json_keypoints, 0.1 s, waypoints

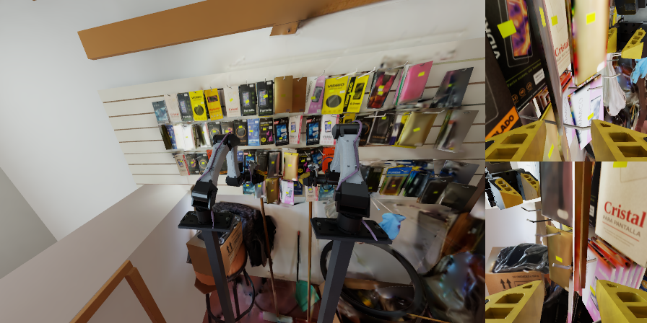R 411 -192 246, 39 91 -15, 92 -39 -1, 38. L 418 37 264, 41 -91 -11, -91 -40 -7, 34. Camera -411 1 694, 91 18 -37, 16 -98 -8
{"right": {"points": [364.1, -300.9, 264.2, 383.8, -180.2, 246.7, 437.6, -203.3, 246.3]}, "left": {"points": [369.5, 145.6, 277.1, 393.7, 25.9, 262.6, 443.1, 47.7, 266.3]}}

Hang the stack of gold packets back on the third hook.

{"right": {"points": [369.7, -298.1, 266.7, 390.3, -177.5, 249.1, 444.9, -201.5, 249.3]}, "left": {"points": [380.8, 143.6, 272.2, 402.8, 24.0, 253.3, 452.9, 45.8, 252.5]}}
